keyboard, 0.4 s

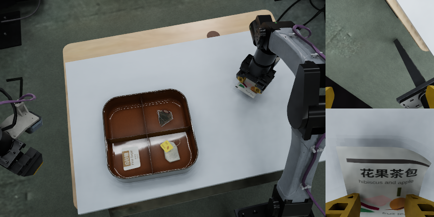R 284 817 469, 0 100 -4, 77 -2 -64, 40. L -352 683 195, 0 100 -1, 88 0 -48, 92. Camera 852, 0 91 42, 100 0 0

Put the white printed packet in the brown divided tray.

R> x11
